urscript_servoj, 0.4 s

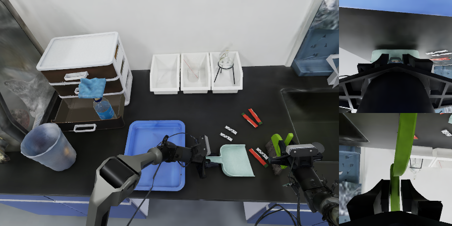R joints -22 87 -23 -35 -44 14, 365 -346 143, 95 6 -31, -9 99 -7, 16. L joints -33 126 -72 86 -40 -53, 337 -94 40, 10 -83 -55, 99 13 -1, 26. Camera -8 -4 852, 58 11 -81, 7 -99 -9
servoj([-0.3762, 1.5191, -0.3971, -0.6160, -0.7716, 0.2501]) # right
rq_move(207) # right
servoj([-0.5824, 2.2003, -1.2628, 1.4949, -0.7032, -0.9236]) # left
rq_move(177) # left

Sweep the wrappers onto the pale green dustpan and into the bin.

servoj([-0.2125, 1.4557, -0.3234, -0.3990, -0.7421, 0.1582]) # right
rq_move(224) # right
servoj([-0.5824, 2.2020, -1.2659, 1.4963, -0.7031, -0.9260]) # left
rq_move(255) # left
